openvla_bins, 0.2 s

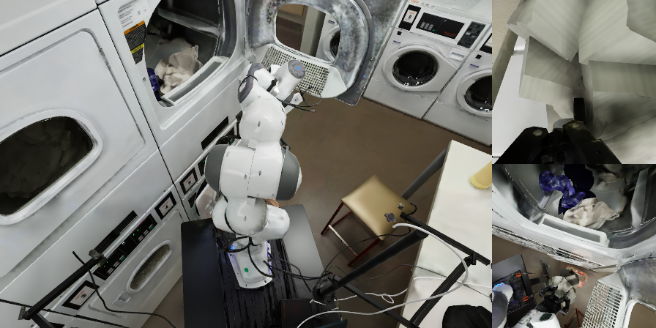R 60 -264 1192, -29 12 95, -73 61 -30, 50. Camera 2283, 0 -57 -82

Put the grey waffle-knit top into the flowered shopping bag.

133 140 148 124 131 122 31
